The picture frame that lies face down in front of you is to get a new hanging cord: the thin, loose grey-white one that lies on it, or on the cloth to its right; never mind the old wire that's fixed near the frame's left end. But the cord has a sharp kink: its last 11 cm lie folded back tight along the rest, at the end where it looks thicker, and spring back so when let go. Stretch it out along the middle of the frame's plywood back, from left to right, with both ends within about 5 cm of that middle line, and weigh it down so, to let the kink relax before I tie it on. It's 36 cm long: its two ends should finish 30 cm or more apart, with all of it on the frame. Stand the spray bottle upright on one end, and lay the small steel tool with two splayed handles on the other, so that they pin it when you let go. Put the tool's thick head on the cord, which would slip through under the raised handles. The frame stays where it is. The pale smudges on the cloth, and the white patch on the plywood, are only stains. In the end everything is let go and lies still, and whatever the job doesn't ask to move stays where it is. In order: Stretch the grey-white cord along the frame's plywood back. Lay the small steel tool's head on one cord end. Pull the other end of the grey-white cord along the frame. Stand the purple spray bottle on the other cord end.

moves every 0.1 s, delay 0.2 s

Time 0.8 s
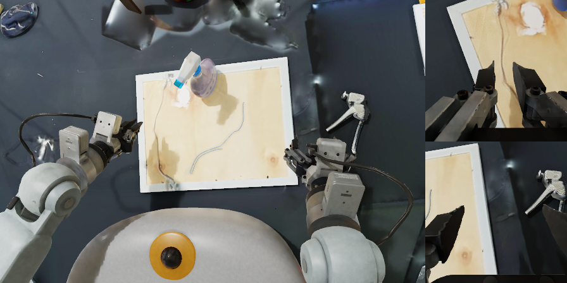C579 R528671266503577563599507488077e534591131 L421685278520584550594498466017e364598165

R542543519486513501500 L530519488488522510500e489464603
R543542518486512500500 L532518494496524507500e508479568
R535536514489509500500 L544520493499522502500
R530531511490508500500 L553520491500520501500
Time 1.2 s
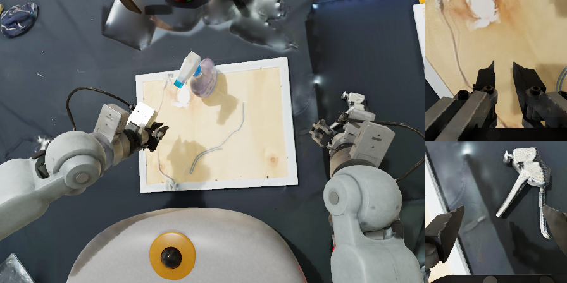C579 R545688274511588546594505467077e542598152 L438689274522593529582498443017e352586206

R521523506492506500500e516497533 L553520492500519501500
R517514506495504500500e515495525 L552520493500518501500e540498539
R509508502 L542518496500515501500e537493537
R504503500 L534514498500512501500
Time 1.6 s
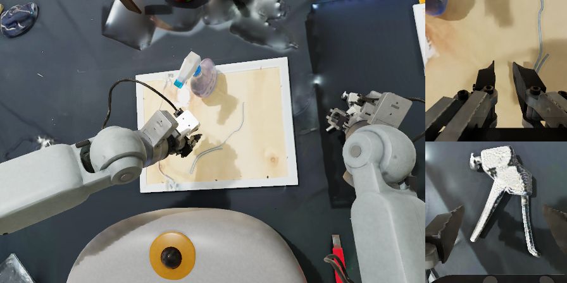C579 R554699278514593533590502457077e549598168 L460697270529593521562498422017e364586220

Re514492505 L521511499500508501500
Re519489506 L516508499500506501500
R503500500 L506505500e510492514
L502502501e504492511
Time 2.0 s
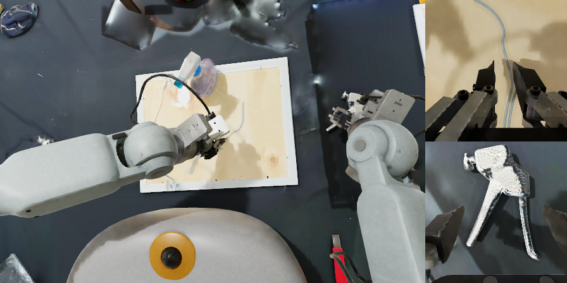C579 R556700278514594532589502455077e552596171 L474701268531594516549498413017e376585230

L498500503
hold
hold
hold
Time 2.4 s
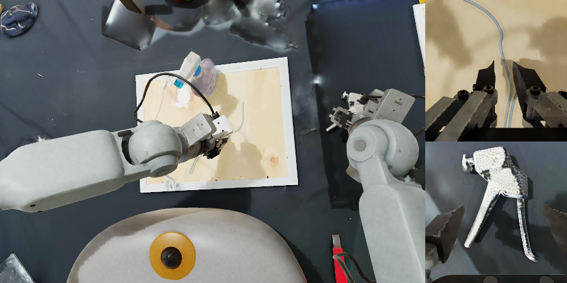C579 R556700278514594532590501456077e554595172 L474702269531594515548498412017e378583233

hold
hold
hold
hold
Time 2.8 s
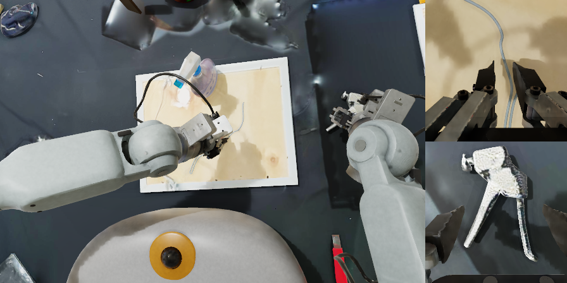C579 R556700278515594532590501456077e555594172 L474702269531594515548498412017e378584232

R501502501 L501502500500496500500
R502505502 L501503500499491501500
R502506502e511493509 L502504498498491501500
R503506501500501499500e514491511 L503504500498491501500e510498506
R505506501 L501505502499490502500e512496509
R502506501 L501503503500493503500
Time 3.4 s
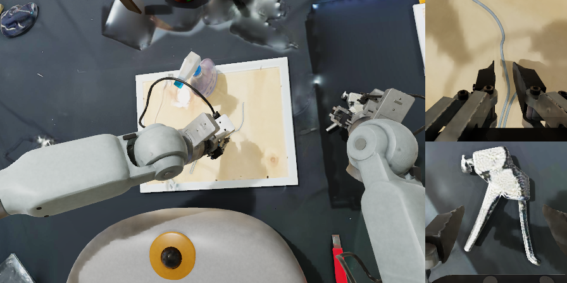C579 R557702279515594532589502455077e557593174 L475703268528594517557498418017e380586231

R501507502e507495510 L501505501499492502500
R501507502e509493511 L501506500498490501500
R503506501499500499500 L500506500498491501500e510498505
R502506501 L500505500499495501500e509492511
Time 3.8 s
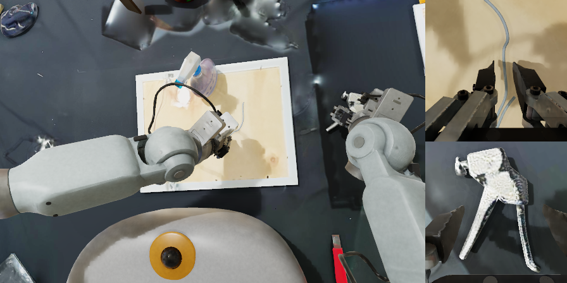C579 R558704280516593532589501455077e560591178 L476705269522596519568499427017e385586233

R500506503 L499504503
R498507502e506495509 L498505501
R499507502e507494510 L499504500
R503506502 L500503499e504493508
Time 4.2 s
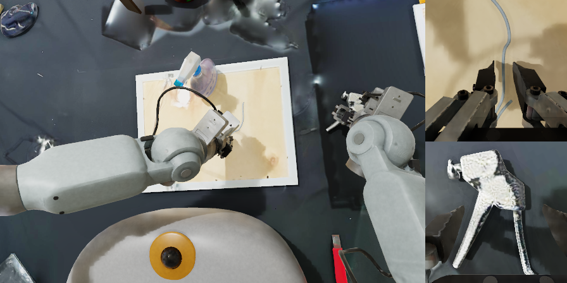C579 R558707281516594531589500454077e561591180 L476707269521596520571499430017e388585235

R502506502 L501502499e504491510
R500506503 L499501502
R498507503 L499502501
R498506502e503497508 L500502499
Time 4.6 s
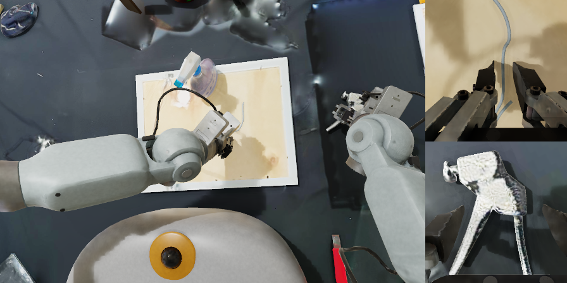C579 R560709281517594531589499454077e562590183 L476707269521596519571499430017e389583236

R499504501e505495507 L500502499
L500502500e504494507
L500503500e505493508
R500500500 L500500500
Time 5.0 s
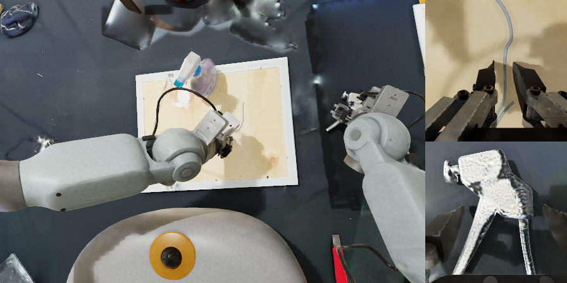C579 R559710282516594531589500454077e562589186 L476708269521596519571499430017e389583236

L500500500
hold
hold
hold
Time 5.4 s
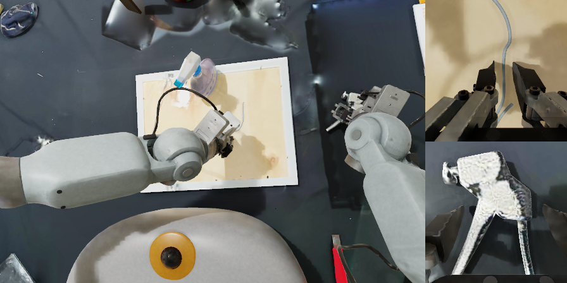C579 R560710282516594531589500454077e562589186 L476708269521596519571499430017e390582238

hold
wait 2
R500500499500500500460 L499501500
R499501499500500500460 L499502500
R499501500500500500460 L500503501500500500483
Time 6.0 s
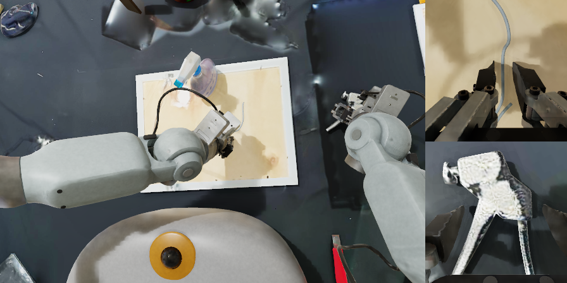C579 R560710282516594531589500454072e562589186 L476708269521596519571499430017e390582238

R499501500500500500460 L499503501500500500483
R499501499500500500460 L498502500500500500489
R499501499500500500460e503497503
Re503497503
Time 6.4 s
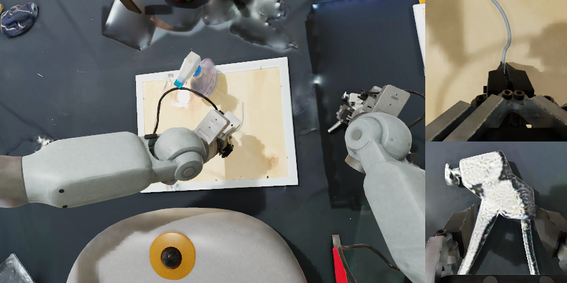C579 R560710282516594531589500454055e562589186 L477709270521596519571499430002e391582238

hold
hold
hold
hold
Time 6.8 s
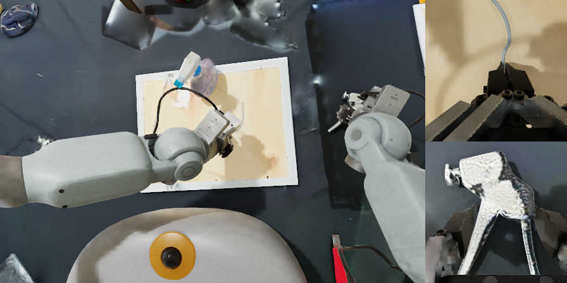C579 R560710282516594531589500454055e563588186 L477709270521596519571499430002e390582238

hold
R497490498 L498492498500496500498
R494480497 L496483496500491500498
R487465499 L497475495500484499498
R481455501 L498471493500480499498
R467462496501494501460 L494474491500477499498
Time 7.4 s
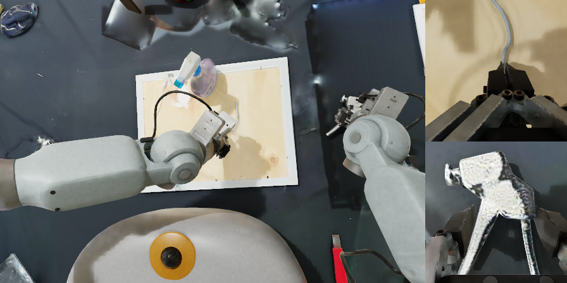C579 R558706280517594530589499454050e565587184 L474705269518596522578500437002e387582237

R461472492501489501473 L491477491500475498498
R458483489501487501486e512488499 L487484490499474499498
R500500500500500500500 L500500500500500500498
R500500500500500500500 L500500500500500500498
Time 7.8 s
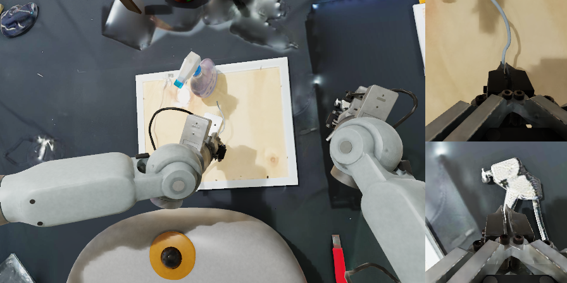C579 R546694278514594532592500462001e569583180 L469696266510596527595500468002e382586232

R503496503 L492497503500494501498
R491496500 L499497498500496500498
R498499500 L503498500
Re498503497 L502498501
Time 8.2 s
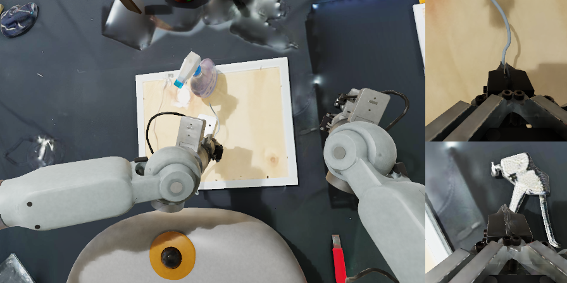C579 R545693277513594532593500464000e570582181 L467696266508596527596500472002e381587230

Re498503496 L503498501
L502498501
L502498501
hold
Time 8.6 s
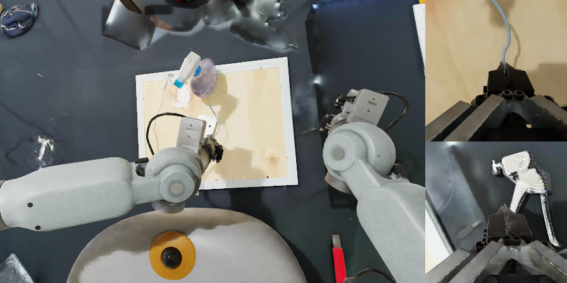C579 R544693277513594532593500464000e570582180 L467696265508596527596500473002e381587230

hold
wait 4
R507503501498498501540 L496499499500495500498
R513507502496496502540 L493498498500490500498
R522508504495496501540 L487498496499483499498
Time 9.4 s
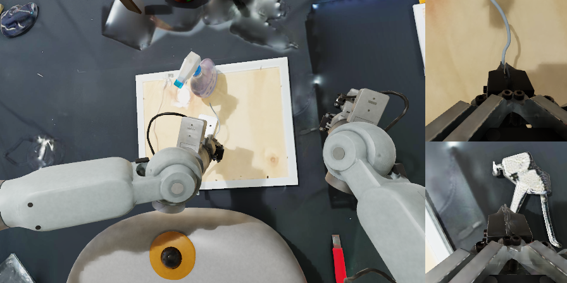C579 R544693277512594532594500465003e570582180 L467695266507596528597500474002e381587229

R523509504495496501540e511486520 L481499496499478499498
R522510504495496501538e511484523 L479499497500475500498
R525510504495496500527 L481500496500473500498
R520515503496497500513 L482501497500473499498e503513481
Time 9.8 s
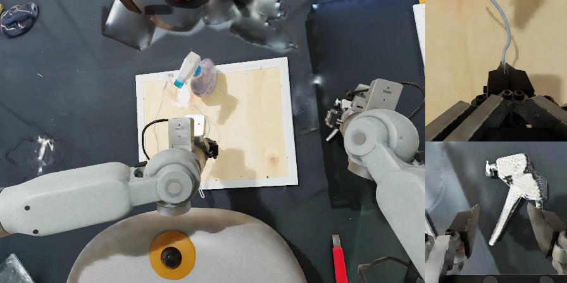C579 R549697278506596527596502471056e572579185 L462694266500596529600499500002e380590225

R518518503497498500500 L483503499499473499498e505512482
R510524501e497498520 L481506502499472500498
R507526501e496499520 L481508504500472500498
R507522499 L482513504500474500498
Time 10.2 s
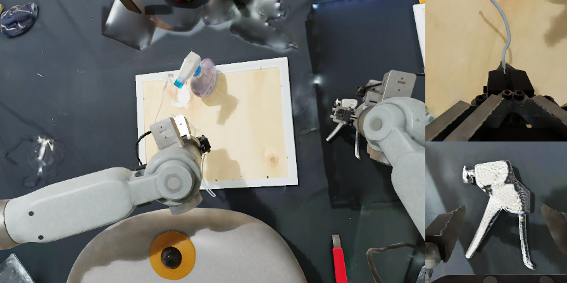C579 R555704280504597522597502475075e572578192 L454694266489596527590498543002e382595218

R506518500 L482518503499475500498
R503510501 L485522502499480500498
R502503500 L488524501500485501498
R502500501e505491509 L492523499500491501498
